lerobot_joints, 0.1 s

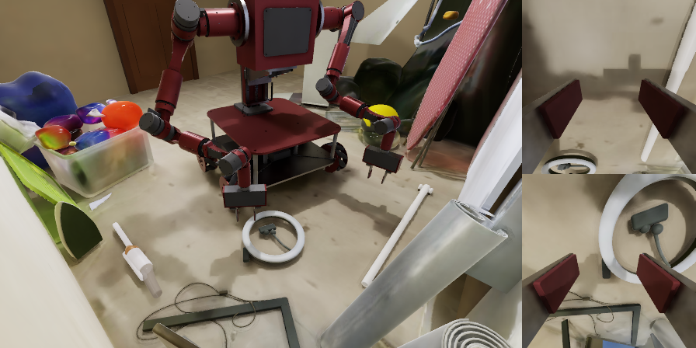R joints 128 -61 -134 -74 45 88 -127, 423 -369 156, 0 1 -100, 45 90 1, 62. L joints -111 -123 68 -70 38 82 -101, 503 304 158, 1 0 -100, 95 30 1, 61. Torso joints 128. Base. Camera 1095 -690 873, -71 41 -56, 50 87 0
{"right_j1.pos": 127.9, "right_j2.pos": -60.9, "right_j3.pos": -134.4, "right_j4.pos": -73.9, "right_j5.pos": 45.1, "right_j6.pos": 88.2, "right_j7.pos": -126.6, "right_grip.pos": 67, "left_j1.pos": -110.7, "left_j2.pos": -122.9, "left_j3.pos": 67.8, "left_j4.pos": -70.5, "left_j5.pos": 37.6, "left_j6.pos": 81.6, "left_j7.pos": -100.6, "left_grip.pos": 66, "t1.pos": 128.4, "forward.pos": 0.0, "left.pos": 0.0, "turn_left.pos": 0.0}

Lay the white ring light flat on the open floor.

{"right_j1.pos": 128.9, "right_j2.pos": -59.6, "right_j3.pos": -133.1, "right_j4.pos": -78.4, "right_j5.pos": 46.1, "right_j6.pos": 92.8, "right_j7.pos": -125.2, "right_grip.pos": 67, "left_j1.pos": -110.7, "left_j2.pos": -122.9, "left_j3.pos": 67.8, "left_j4.pos": -70.5, "left_j5.pos": 37.6, "left_j6.pos": 81.6, "left_j7.pos": -100.6, "left_grip.pos": 65, "t1.pos": 128.4, "forward.pos": 0.1, "left.pos": 0.1, "turn_left.pos": 0.0}
